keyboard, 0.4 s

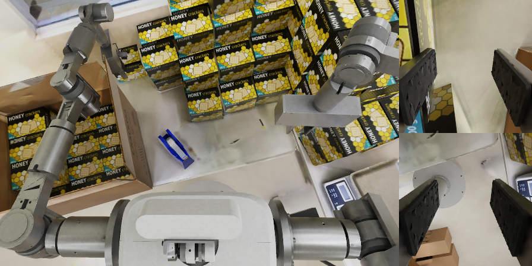R 235 720 227, 0 100 0, 100 0 -6, 41. L -396 1047 613, 11 98 -15, 27 -18 -95, 45. Camera 1179, -5 95 29, 100 5 0

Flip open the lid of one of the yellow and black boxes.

R> x1 L> a5 r22 w1 i1 j2
